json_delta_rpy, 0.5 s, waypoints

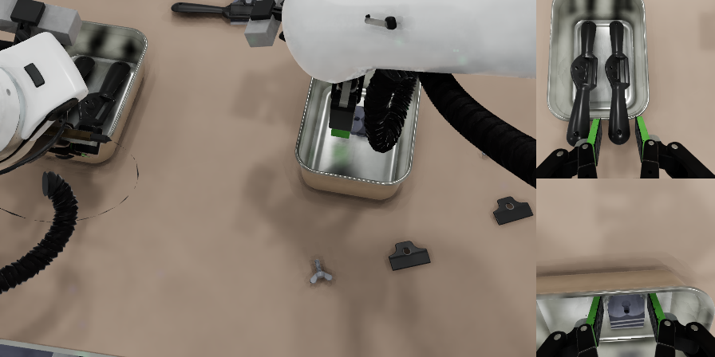R 542 -96 21, -1 0 -100, 99 -10 -1, 54. L 424 216 74, 47 -4 -88, -9 -100 -1, 44. Camera -35 -59 752, 54 5 -84, 10 -99 0

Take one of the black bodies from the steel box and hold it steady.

{"right": {"position": {"x": 0.5, "y": 0.3, "z": -11.8}, "rotation": {"roll": 0.0, "pitch": -0.2, "yaw": -0.2}}, "left": {"position": {"x": 2.1, "y": -1.5, "z": -2.9}, "rotation": {"roll": -0.2, "pitch": -0.1, "yaw": -0.1}, "grip": 0.49}}
